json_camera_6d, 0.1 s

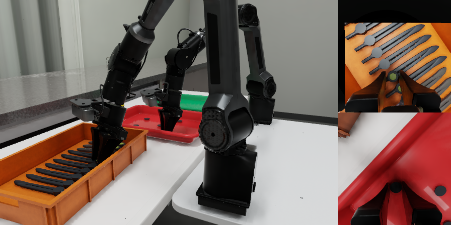R -9 53 834, -15 97 21, -36 -25 90, 20. L -164 101 638, -29 96 4, -60 -22 77, 26. Camera 293, 0 -96 -27
{"right": {"position": [-0.009, 0.053, 0.834], "rotation": [-0.921, -0.065, -0.383, -0.357, -0.249, 0.900], "gripper": 0.020}, "left": {"position": [-0.164, 0.101, 0.638], "rotation": [-0.742, -0.200, -0.640, -0.604, -0.215, 0.767], "gripper": 0.026}}

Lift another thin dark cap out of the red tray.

{"right": {"position": [-0.009, 0.041, 0.832], "rotation": [-0.925, -0.069, -0.373, -0.348, -0.238, 0.907], "gripper": 0.015}, "left": {"position": [-0.163, 0.084, 0.633], "rotation": [-0.744, -0.201, -0.638, -0.601, -0.216, 0.769], "gripper": 0.026}}
